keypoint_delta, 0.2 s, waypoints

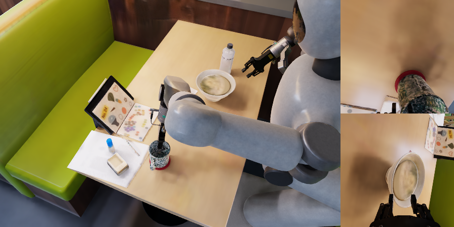R 363 816 955, -72 67 -16, -69 -72 10, 35. L -44 907 619, -17 98 -13, 0 -14 -99, 23. Camera 987, 0 76 65, 100 0 0

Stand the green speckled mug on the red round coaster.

R500501500504502499498496500 L500492500500499496500501504
